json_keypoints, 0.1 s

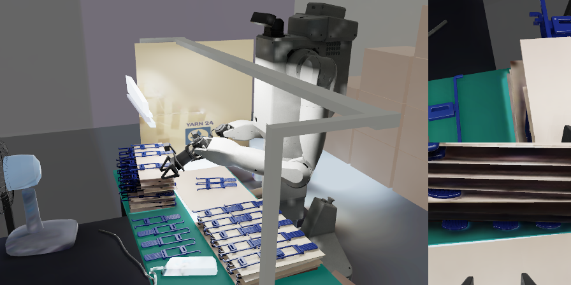R 407 -233 163, 81 -5 -59, -7 -100 0, 28. L 598 -29 195, 81 -13 -57, -17 -99 -1, 78. Camera 950 1645 960, -31 -89 -34, -94 33 0
{"right": {"points": [309.7, -226.3, 233.8, 408.1, -208.9, 163.2, 405.0, -256.3, 163.2]}, "left": {"points": [500.2, -13.3, 263.4, 589.5, -77.6, 195.0, 605.9, 19.1, 195.7]}}

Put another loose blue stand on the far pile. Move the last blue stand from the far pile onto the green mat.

{"right": {"points": [280.0, -212.4, 220.0, 376.5, -195.2, 146.8, 373.6, -242.6, 147.3]}, "left": {"points": [496.9, -36.6, 273.3, 586.7, -103.1, 207.0, 604.3, -4.9, 207.2]}}
